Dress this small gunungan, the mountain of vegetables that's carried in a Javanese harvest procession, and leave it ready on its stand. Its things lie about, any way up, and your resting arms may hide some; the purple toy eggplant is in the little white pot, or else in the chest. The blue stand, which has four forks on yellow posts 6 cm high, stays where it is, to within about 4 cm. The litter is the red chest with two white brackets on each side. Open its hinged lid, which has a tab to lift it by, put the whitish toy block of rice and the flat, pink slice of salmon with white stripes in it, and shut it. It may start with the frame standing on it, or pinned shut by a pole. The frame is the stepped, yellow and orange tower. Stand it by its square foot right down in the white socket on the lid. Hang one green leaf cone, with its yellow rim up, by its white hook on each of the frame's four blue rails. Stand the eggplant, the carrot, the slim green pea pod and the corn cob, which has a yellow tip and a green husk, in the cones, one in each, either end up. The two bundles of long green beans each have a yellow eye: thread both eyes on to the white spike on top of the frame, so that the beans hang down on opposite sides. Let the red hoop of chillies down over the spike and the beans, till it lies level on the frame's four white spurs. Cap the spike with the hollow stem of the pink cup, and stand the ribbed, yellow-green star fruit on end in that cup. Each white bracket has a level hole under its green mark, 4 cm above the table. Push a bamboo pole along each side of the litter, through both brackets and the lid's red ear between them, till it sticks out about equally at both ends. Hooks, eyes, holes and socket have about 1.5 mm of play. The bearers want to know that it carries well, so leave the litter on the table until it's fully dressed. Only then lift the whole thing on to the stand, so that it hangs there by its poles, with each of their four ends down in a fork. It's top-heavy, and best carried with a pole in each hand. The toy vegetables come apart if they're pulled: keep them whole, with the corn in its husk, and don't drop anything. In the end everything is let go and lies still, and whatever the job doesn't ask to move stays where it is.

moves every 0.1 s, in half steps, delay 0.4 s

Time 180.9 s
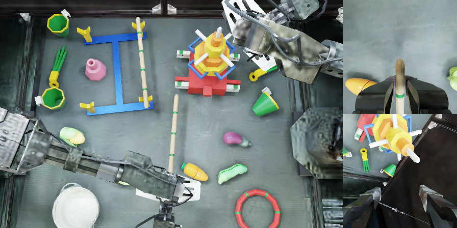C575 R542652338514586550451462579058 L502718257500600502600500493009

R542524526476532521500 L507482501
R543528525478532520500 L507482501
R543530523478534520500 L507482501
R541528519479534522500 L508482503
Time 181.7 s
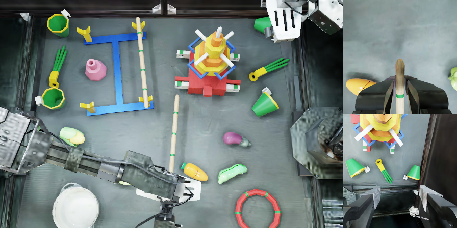C575 R557661348506598518497482598058 L502718257501600502600500493009

R535528507481534521500 L504486500
R532526504481534521500 L504484500
R530526500482534523500 L502486499
R525526498482534523500 L502488499
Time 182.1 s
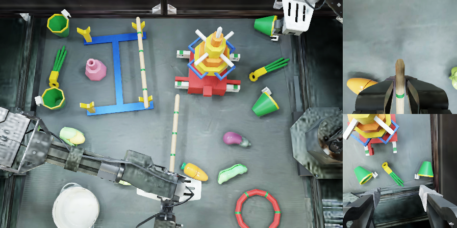C575 R565667351496600505521496598058 L503718257501600502600499493009

R523526499482536523500 L500490500
R520524496480536524500 L500492500
R518522497480534524500 L500492500
R514522496480534524500 L500494500
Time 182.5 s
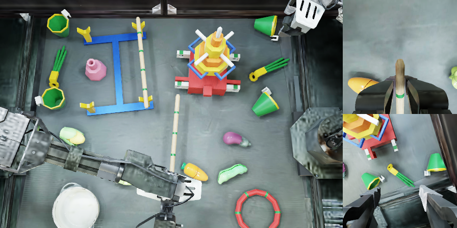C575 R570672352485599497538509592058 L503717257501600502600499493009

R509524496479534522500 L500494500
R504524498477534523500 L500496500
R503524501476532525500
R499524507476532525500
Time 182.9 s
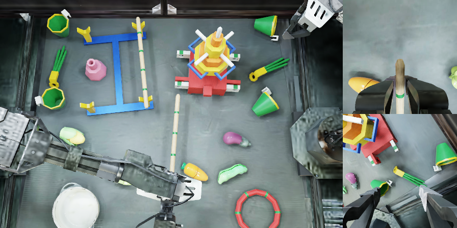C575 R575677352469594489557528577058 L503717257501600502600499493009

R497524512476534525500
R494526518476532525500
R494526522476532525500
R495526528474532526500
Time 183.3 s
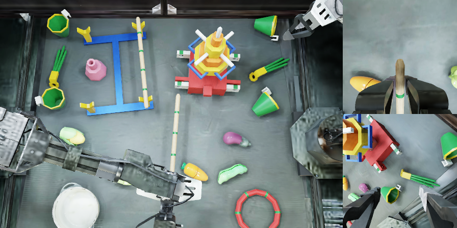C575 R577682352454587485566545560058 L503716257502600501600498493009

R495526535474534526500
R499528539476534525500
R502530545476534525500
R505532548478536525500
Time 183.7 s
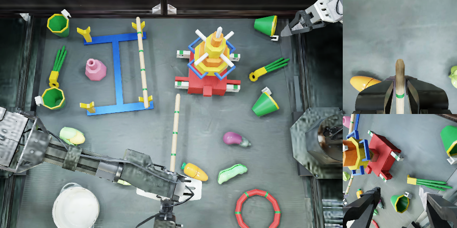C575 R577686355441579484569560542058 L503716257502600501600498493009

R507534551478536525500
R512538554477536523500
R515540555477538523500
R520538557481538521500
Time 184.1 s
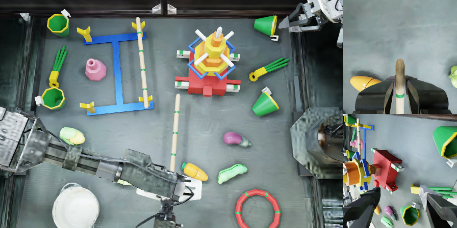C575 R578693363426566487564575515058 L503716257502600501600498493009

R520534552484534518500
R517526540487526514500
R515520535490522513500
R512514532494518511500
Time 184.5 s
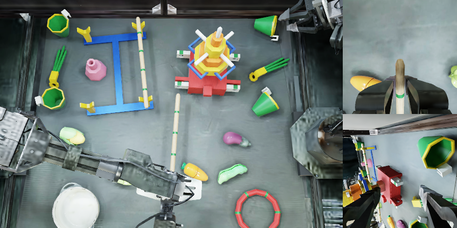C575 R582701372417555496555583492058 L503716257502600501600498493009

R511510530495516509500
R508506525497512508500
R507504521496510506500
R505500517498508505500
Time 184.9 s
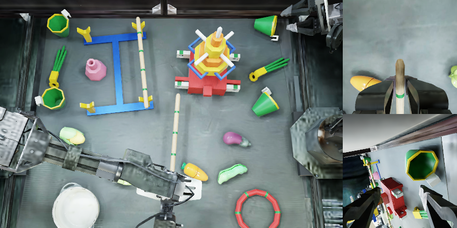C575 R585707377413549504548585478058 L503716257502600501600498493009

R503498516500508504500
R503498518500508504500
R504500515500508504500
R504500515498506505500
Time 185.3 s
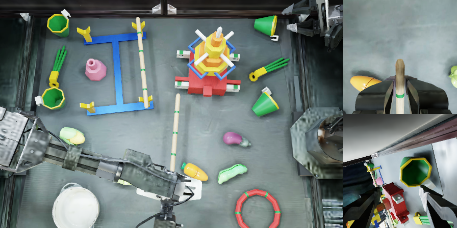C575 R587709379412547507544586473058 L503716257502600501600498493009

R504496514500506504500
R501494513
R499492509
R499492507
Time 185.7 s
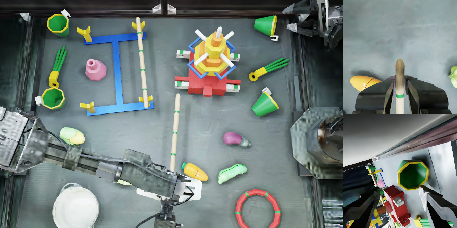C575 R587710381412547509542586470058 L503716257502600501600498493009

R499492507
R499492507
R499492507
R499492507
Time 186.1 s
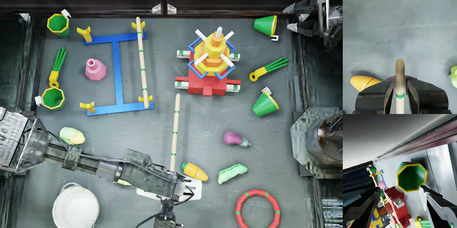C575 R588711381412546510541586469058 L503716257502600501600498493009

R499492507
R500494504
R499496503
R499496503
R499496503
R499496503
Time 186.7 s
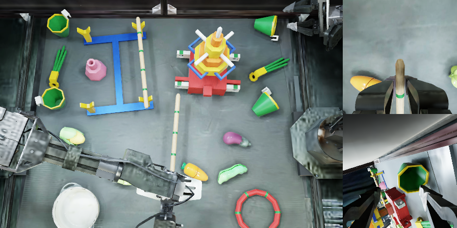C575 R588710382412545511540586469058 L503716257502600501600498493009

R499496503
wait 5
L502508510
L505516517500498500492
L505522522
L501522517
L495528513
L494532511
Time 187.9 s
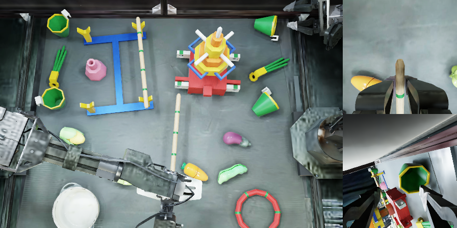C575 R588710382411545512540586469058 L504716258503600501600497493009

L496534515
L494536516501498506492
L494538516501498506492
L493538514501498506492
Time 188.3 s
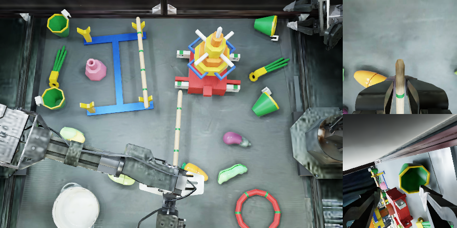C575 R588710382411545512540586469058 L505716260505600501600495494009

L490534507501498508492
L488530503501500508492
L490526502502500506492
L490526502
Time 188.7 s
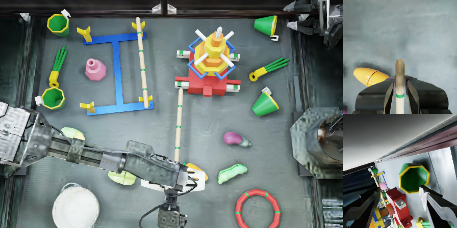C575 R588710382411545511540586469058 L506718262505600500600495495009

L489526500501500506492
L489524500501500506492
L490522502501500506492
L490522502502500506492
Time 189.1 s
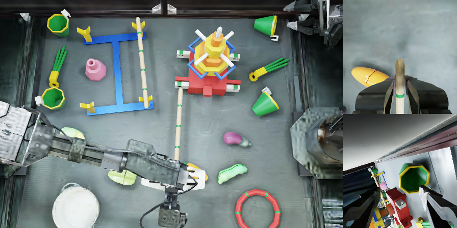C575 R588710382411545511540586469058 L506719262505600501600495495009

L490522502502500506492
L490522502501500506492
L489522500501500506492
L490522502501500506492
L490522502502500506492
L490522502502500506492
L490522502501500506492
L487528501501500508492
L486534502501500508492
L486532502501500508492
L486538502502500510492
L484540503503498512492
L486536502502498510492
L489528500501500506492
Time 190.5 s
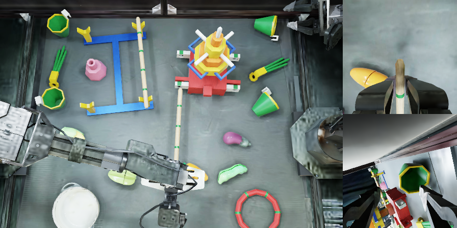C575 R588710382411545511540586469058 L506720262504600501600496495009

L492524501
L490524502501498506492
L490524502501498506492
L490524502502498506492
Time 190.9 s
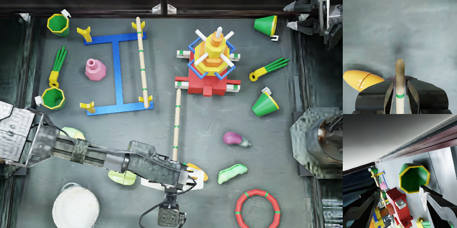C575 R588710382411545511540586469058 L505722263502600501600498495009

L490524502502500506492
L490524502501500506492
L489524500501500506492
L490524502501498506492
L490524502502498506492
L490524502502498506492
L490524502501500506492
L489524500501500506492
L489524511501498506492
L491524524503498507492
L490524522503500507492
L490524522502500506492
L489524520501500506492
L490522522501500506492
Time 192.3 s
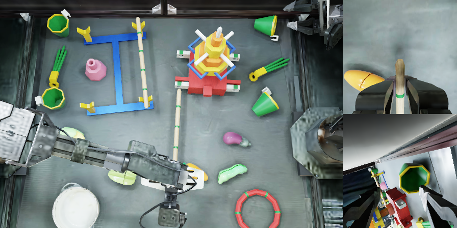C575 R588710382411545511540586469058 L505722263502600501600498495009

L491520524501500506492
L490522526502498506492
L491520524502498506492
L490520517501498506492
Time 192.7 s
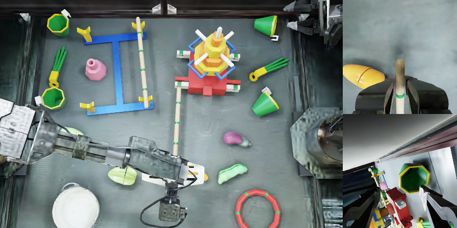C575 R588710382411545511540586469058 L505722266502600501600498495009

L490518513501500506492
L489516509
L491516504
L490518502
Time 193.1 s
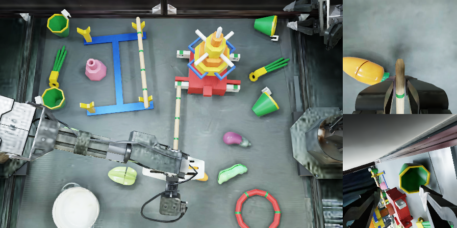C575 R588710382411545511540586469058 L505723269501600502600499495009

L490516502
L490516502
L490518502
L490516502
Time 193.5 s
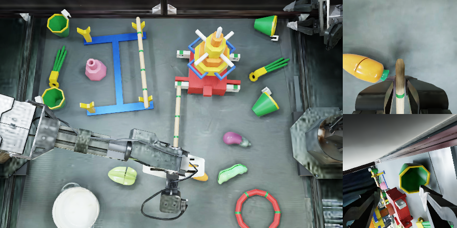C575 R588710382411545511540586469058 L505723270501600502600500495009

L492516501
L492516501
L492516501
L492516501
L492516501
L492514501
L492514501
L492514501
L494514502
L494514501
L494514501
L494512501
L494512501
L494512502
L496510502
L498506501
L498504501
L498504501
hold
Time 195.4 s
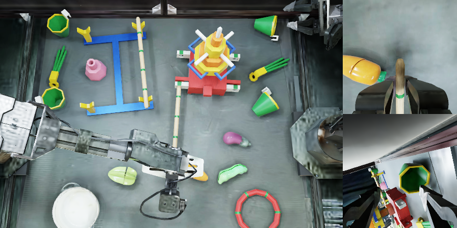C575 R588710382411545511540586469058 L504724270500600502600501494009

L501500513
L502498525497498499492
L503496538
L506492543
L506486545
L508484540497498497492
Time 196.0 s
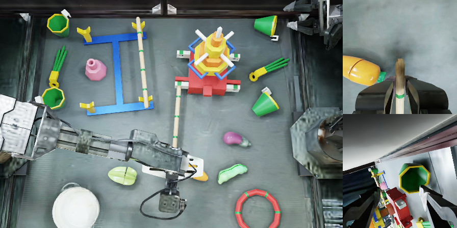C575 R588710382411545511540586469058 L504725271499600502600501494009

L509482537
L511482535
L508480529
L510480518
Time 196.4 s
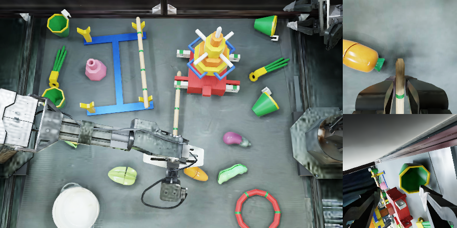C575 R588710382411545511540586469058 L504725278498600500600502495009

L510480518498500494492
L512478519499500494492
L512480523498500494492
L512476523499500494492
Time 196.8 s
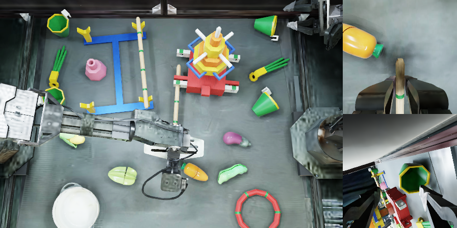C575 R588710382411545511540586469058 L504725282498600499600502495009

L513476520499500494492
L513478514499500494492
L514476512501500493492
L513476510501500493492
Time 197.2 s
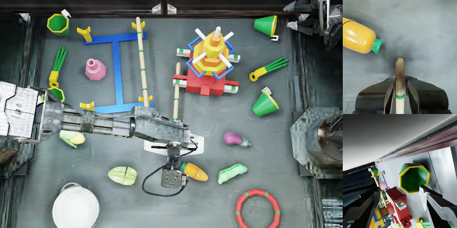C575 R588710382411545511540586469058 L504725284498600498600502496009

L513478510501500493492
L513478510499500494492
L513478510499500494492
L513476510501500493492
L514476512501500493492
L513478510501500493492
L513476510501500493492
L511478511501500493492
L513478510501500493492
L513476510501500493492
L509482507499500494492
L507488506499500494492
L507486506501500493492
L507484506
L507482506
L506482504
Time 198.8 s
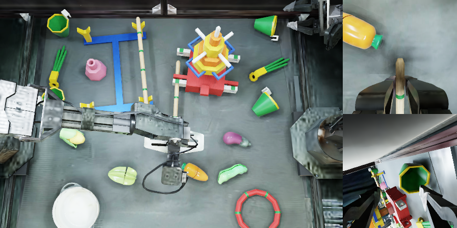C575 R588710382411545511540586469058 L504725285498600498600502496009

L507482506
L506482504
L506482504
L506482504
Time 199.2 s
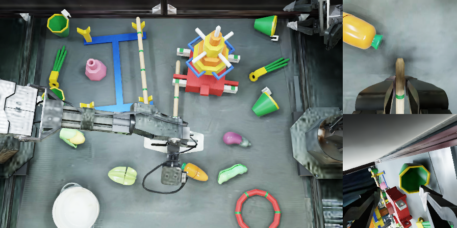C575 R588710382411545511540586469058 L504726285499600498600501496009

L506482504
L506482504
L506482504
L506482504
L506482504
L506482504
L503488503
L503492501
L503492501
L503492503
L503490503
L501490502
L503492501
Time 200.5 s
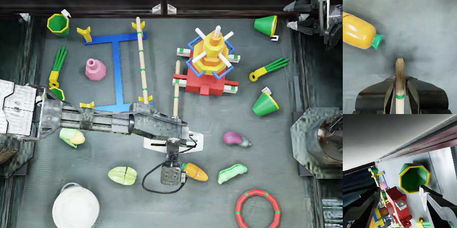C575 R588710382411545511540586469058 L504726285500600498600500496009

L503492501
L503492501
L503492501
L503492501
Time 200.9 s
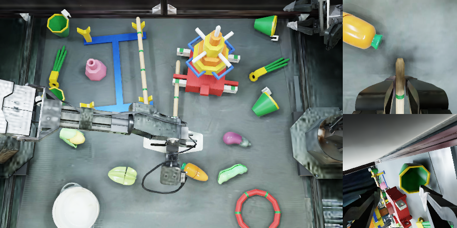C575 R588710382411545511540586469058 L504726285500600498600500496009

L503492501
L503494501
L503494501
L501496502
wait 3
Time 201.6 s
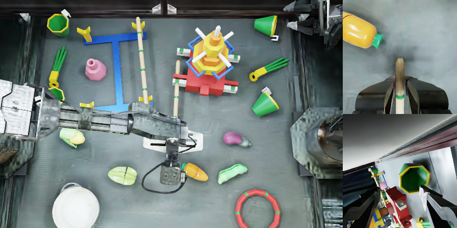C575 R588710382411545511540586469058 L504725285501600498600499496009

L494494502496504502492
L486492504494510501492
L480488504491512499492
L480488504489512500492
L487492501494508501492
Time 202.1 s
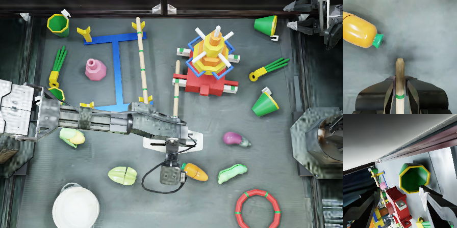C575 R588710382411545511540586469058 L504725285501600498600499496009

L492500497
L495504493
L498504494
L498504494
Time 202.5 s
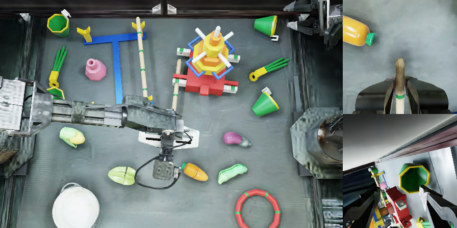C575 R588710382411545511540586469058 L502722286501600494599499490009

L498504494
L498504494
L498504494
L498504494
L498504494
L498504494
L498504494
L498504494
L498504494
L501504506
L501504517
L501502517
L501502523501500497492
L503502523
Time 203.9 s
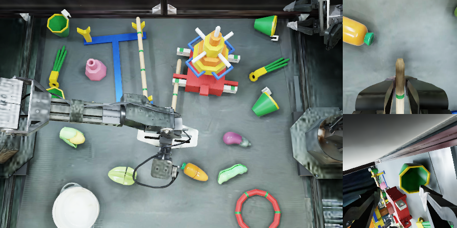C575 R588710382411545511540586469058 L501722286500600493599499489009

L502502525
L502500519
L503500516
L503500518
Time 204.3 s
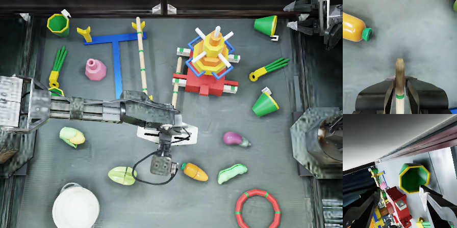C575 R588710382411545511540586469058 L501722289501600493599498488009

L503500523502500499492
L503500523
L503500516
L503500512
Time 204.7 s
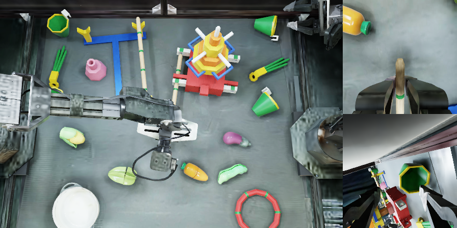C575 R588710382411545511540586469058 L501722291501600493599498487009

L504500509
L504500509
L504500509
L504500509
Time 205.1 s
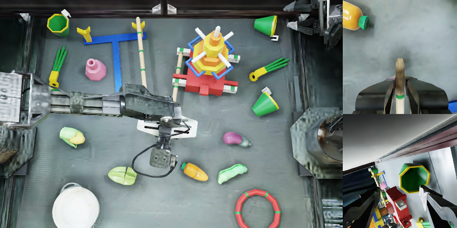C575 R588710382411545511540586469058 L501722293501600493599498487009

L504500509
L504500509
L503500507
L504500505
L504500505
L504500505
L504500505
L504500505
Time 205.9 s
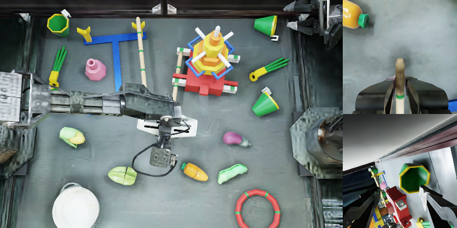C575 R588710382411545511540586469058 L501722294501600493599498487009

L503502503
L503502503
L503502503
L503502503
L503502503
hold
L501502502502500499516
L501502502502500499516
L500502500500500500512
L498502496
L499502494
L499502492
L499502494
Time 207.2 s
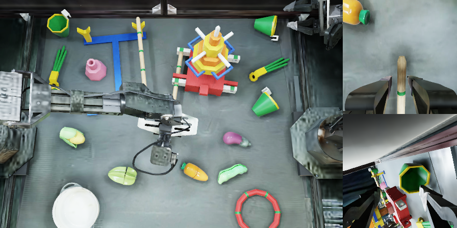C575 R588710382411545511540586469058 L501722295502600494599497487023

L499502494
L499502494
L495504474
L492506456
L486508443
L486506436
L486502443
L488500462
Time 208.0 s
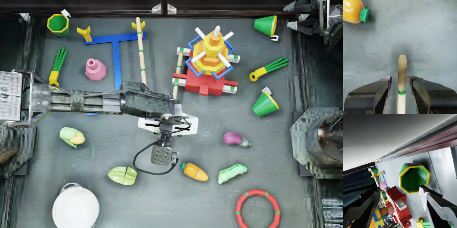C575 R588710382411545511540586469058 L502722294503600494599497489023

L488498466
L488498468
L489498465
L489498465
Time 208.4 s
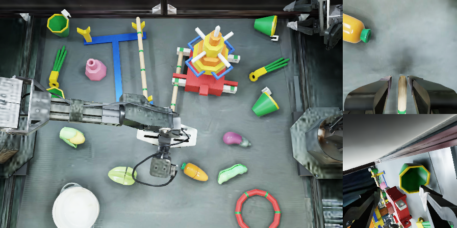C575 R588710382411545511540586469058 L501724287502600494599497488023

L488498466
L486498467
L489496470
L490496476
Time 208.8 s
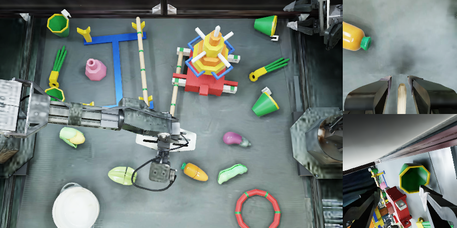C575 R588710382411545511540586469058 L500724284502600494599497488023

L489496481
L491496484
L491496484
L491496484
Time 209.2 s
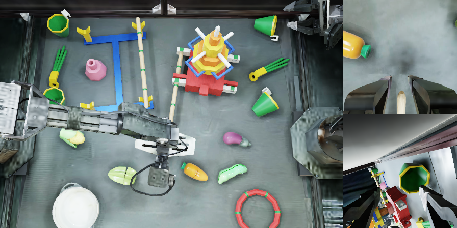C575 R588710382411545511540586469058 L500724282502600494599497488023

L491496484
L491496484
L492498486
L495498489
L498500494
hold
